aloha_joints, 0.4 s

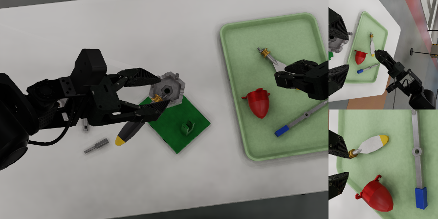R joints -29 -62 40 -100 107 -48 0, 516 -272 84, 50 37 -78, -44 89 14, 28. L joints -76 65 -91 -117 75 22 -22, 436 30 248, 19 -85 -49, -94 -30 15, 48. Camera 151 55 1082, 28 -3 -96, -10 -99 0
[-1.330, 1.127, -1.582, -2.040, 1.311, 0.380, -0.378, 0.51, -0.510, -1.076, 0.697, -1.746, 1.875, -0.846, -0.003, 0.30]

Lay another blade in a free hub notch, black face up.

[-1.197, 1.057, -1.532, -1.823, 1.281, 0.180, -0.656, 0.52, -0.770, -0.908, 0.922, -1.404, 2.299, -0.824, -0.451, 0.29]
